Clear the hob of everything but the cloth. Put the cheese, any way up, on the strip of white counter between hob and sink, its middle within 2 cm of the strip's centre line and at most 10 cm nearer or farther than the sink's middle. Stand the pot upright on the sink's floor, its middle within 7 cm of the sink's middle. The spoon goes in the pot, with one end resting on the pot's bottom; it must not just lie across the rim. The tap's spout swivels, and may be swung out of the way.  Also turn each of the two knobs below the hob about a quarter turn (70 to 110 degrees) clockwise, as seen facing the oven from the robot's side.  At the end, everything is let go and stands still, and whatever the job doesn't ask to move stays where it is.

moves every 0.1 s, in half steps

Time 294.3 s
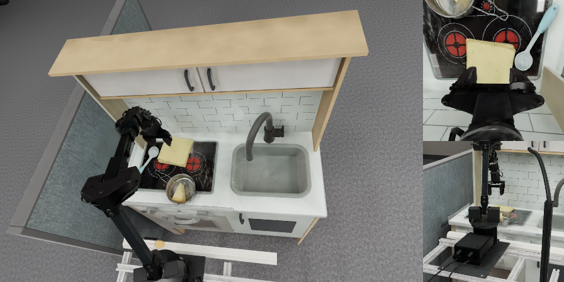C559 R425673351509600498402509516056

R503502488511492505500
R504506476522482512500
R504496458527480515500
R505488448532480514500
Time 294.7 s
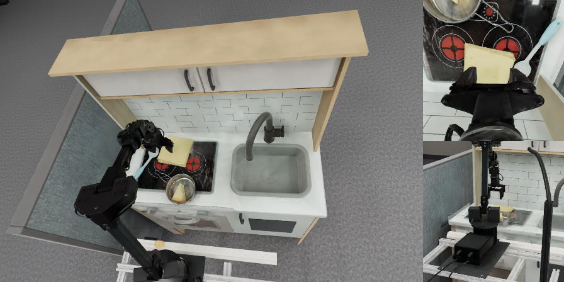C559 R425675344501599512400501505056

R501486436532480514500
R497486431530482514500
R500486451520490509500
R497488454521492507500
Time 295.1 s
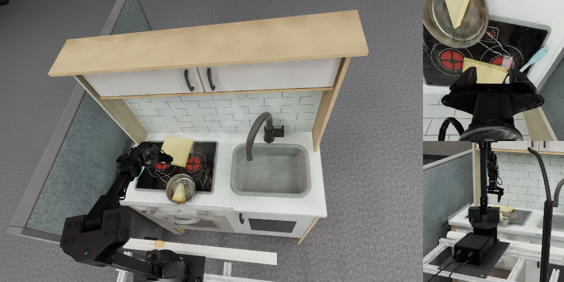C559 R425674332491596528400492494056

R492494442525488508500
R491494438523488508500
R486492441525488506500
R482496434530488505500
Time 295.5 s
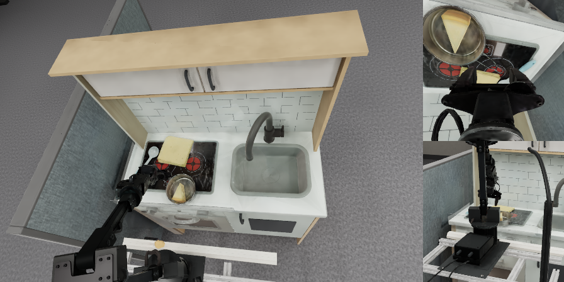C559 R424674320484589543402489486056

R483498436528490505500
R479502437526488502500
R475508436529488499500
R475508444525488500500
